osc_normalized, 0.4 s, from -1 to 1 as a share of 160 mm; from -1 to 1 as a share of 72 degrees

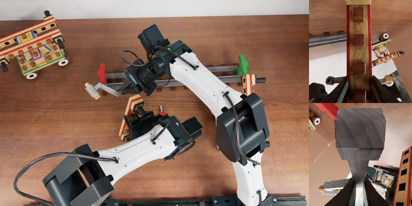R 351 122 172, -18 75 -64, -66 -57 -49, 11. L 266 97 160, 63 57 -52, -46 82 34, 31. Camera 31 29 898, 35 0 -94, -3 -100 -1

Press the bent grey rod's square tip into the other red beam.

[-0.231, -0.005, -0.461, -0.040, 0.072, 0.030, 1.00, 0.006, 0.003, 0.002, 0.000, 0.000, 0.000, 1.00]
